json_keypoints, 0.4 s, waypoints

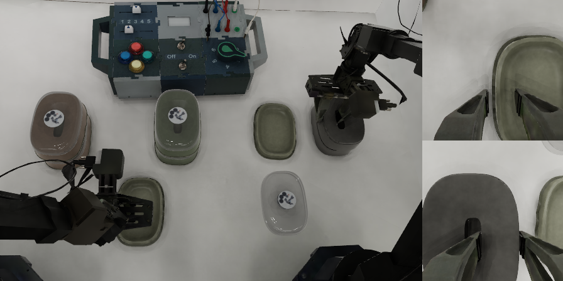R 363 -342 54, -35 9 -93, 1 100 9, 38. L 178 114 24, 35 -1 -94, -4 -100 0, 26. Camera 4 -2 767, 39 -9 -92, -4 -100 8
{"right": {"points": [405.0, -352.4, 166.3, 362.6, -370.7, 51.9, 363.2, -313.2, 57.0]}, "left": {"points": [136.2, 115.4, 136.6, 176.7, 90.7, 23.9, 178.5, 136.9, 24.0]}}

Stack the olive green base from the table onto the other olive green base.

{"right": {"points": [405.4, -352.5, 160.8, 362.9, -365.3, 46.9, 363.6, -318.6, 51.0]}, "left": {"points": [135.4, 116.4, 134.9, 175.7, 105.9, 21.9, 176.5, 125.9, 22.1]}}
